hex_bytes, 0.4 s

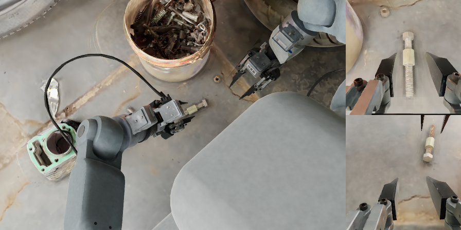R 157 1378 276, -53 70 -47, -66 0 75, 36. L 37 1401 231, 63 70 32, 45 0 -89, 35. Camera 1445, 0 99 16, 100 0 0

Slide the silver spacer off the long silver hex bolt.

800800800800800800A4F7997F28B18097FA7F9AEB
